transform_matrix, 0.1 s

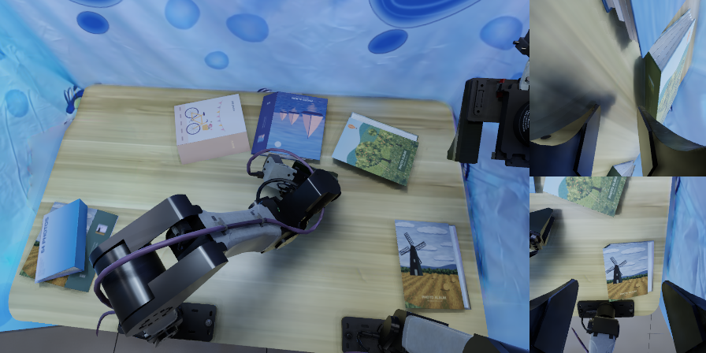R 270 -280 308, 47 -2 -88, -3 -100 1, 87. L 320 -95 28, 74 -25 -62, 52 -35 78, 38. Camera 53 0 723, 36 7 -93, 8 -100 -4
right matrix: 0.884 -0.027 0.466 0.270 -0.019 -1.000 -0.021 -0.280 0.467 0.009 -0.884 0.308; gripper: 0.087
left matrix: 0.414 0.523 0.745 0.320 0.901 -0.352 -0.253 -0.095 0.129 0.776 -0.617 0.028; gripper: 0.038

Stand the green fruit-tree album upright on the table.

left matrix: 0.350 0.479 0.805 0.340 0.937 -0.186 -0.296 -0.127 0.008 0.858 -0.514 0.047; gripper: 0.039
